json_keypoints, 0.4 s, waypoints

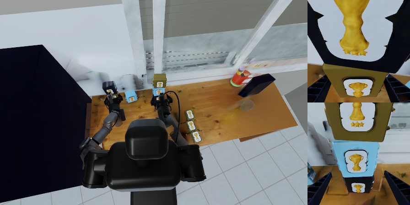R 506 -118 192, 94 9 -32, 10 -100 1, 103. L 575 288 114, 92 23 -30, 24 -97 0, 89. Camera -36 -50 1242, 42 -1 -91, -5 -100 -1
{"right": {"points": [393.1, -128.8, 230.0, 500.4, -56.5, 191.9, 512.5, -179.3, 192.6]}, "left": {"points": [464.3, 259.8, 149.9, 588.6, 234.6, 113.5, 562.1, 340.7, 114.0]}}

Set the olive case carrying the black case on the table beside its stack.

{"right": {"points": [392.4, -129.0, 229.0, 499.4, -56.1, 191.1, 511.9, -178.9, 191.2]}, "left": {"points": [464.6, 263.9, 131.9, 586.2, 248.6, 94.8, 564.2, 335.5, 95.2]}}
